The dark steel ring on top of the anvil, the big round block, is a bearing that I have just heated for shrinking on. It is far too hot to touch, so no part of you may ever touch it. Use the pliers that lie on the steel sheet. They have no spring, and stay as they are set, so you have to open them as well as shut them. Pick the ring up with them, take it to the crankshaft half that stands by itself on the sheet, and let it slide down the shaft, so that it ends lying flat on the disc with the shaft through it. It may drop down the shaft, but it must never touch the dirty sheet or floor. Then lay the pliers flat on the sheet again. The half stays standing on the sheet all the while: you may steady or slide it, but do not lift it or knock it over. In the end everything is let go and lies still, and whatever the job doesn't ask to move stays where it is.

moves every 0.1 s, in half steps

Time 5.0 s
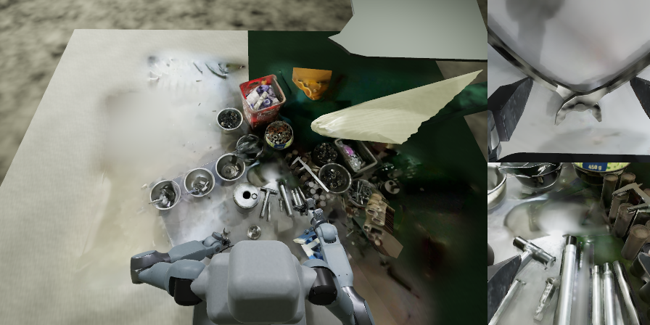C566 R585834341475556579595500531102e612769193 L467893286511596524411499546083e390768240

L495498484500502500486
L495496484498502500488
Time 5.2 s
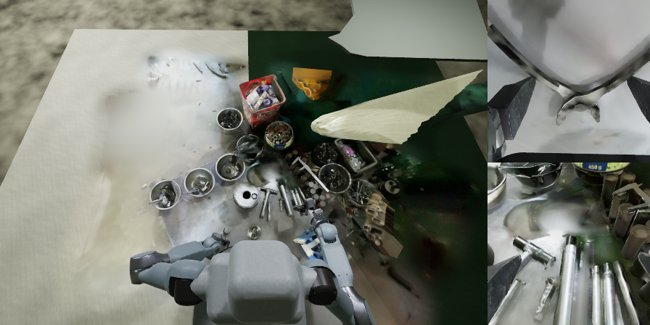C566 R585834341475556579595500531102e612769193 L467893285511596524412499547076e389767239

L495498486498500500490e492490508
L497498488500500500482e494492510
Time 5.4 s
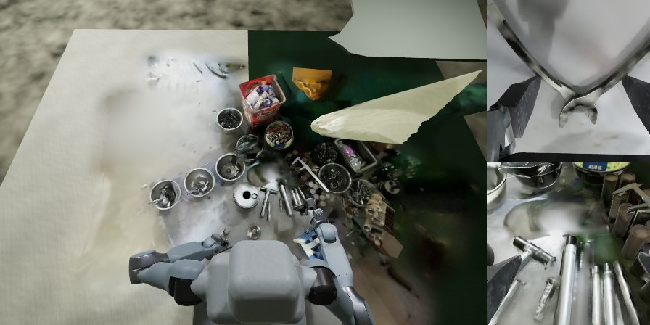C566 R585834341475556579595500531102e612769193 L466893284511597523411499546069e389767240

L498496490500502500485
L496496490500500500475
